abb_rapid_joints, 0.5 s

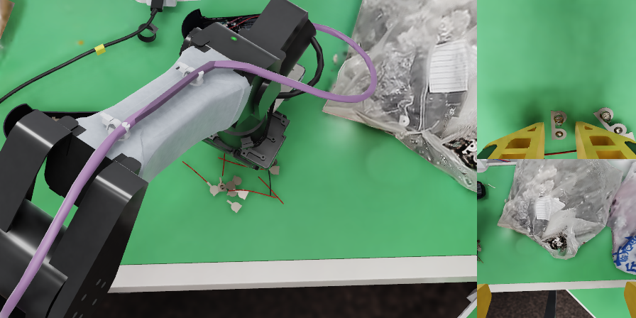R joints -13 78 98 -83 -6 -10, 277 -277 308, 46 -1 -89, -2 -100 -1, 93. L joints -36 120 83 -49 -1 -4, 331 -2 13, 8 -3 -100, -52 -85 -1, 18. Camera 18 1 856, 33 0 -94, -3 -100 -1
T_ROB_R: MoveAbsJ [-12.8,77.7,98.2,-83.4,-5.5,-10.0], vmax, fine, tool0;
T_ROB_R: g_MoveTo 93.0;
T_ROB_L: MoveAbsJ [-35.6,120.0,83.5,-48.6,-1.2,-4.1], vmax, fine, tool0;
T_ROB_L: g_MoveTo 17.9;

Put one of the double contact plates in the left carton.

T_ROB_L: MoveAbsJ [-35.5,118.3,81.4,-46.4,-1.0,-4.5], vmax, fine, tool0;
T_ROB_L: g_MoveTo 0.0;
